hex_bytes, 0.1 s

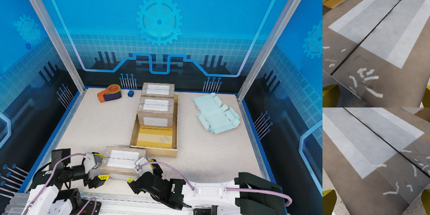R -91 717 232, -59 54 60, 71 0 70, 91. L -255 720 250, 75 54 37, 45 -1 -89, 84. Camera 818, 0 76 65, 100 0 0

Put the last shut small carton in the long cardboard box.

80080080080080080004D80080080080080080018A
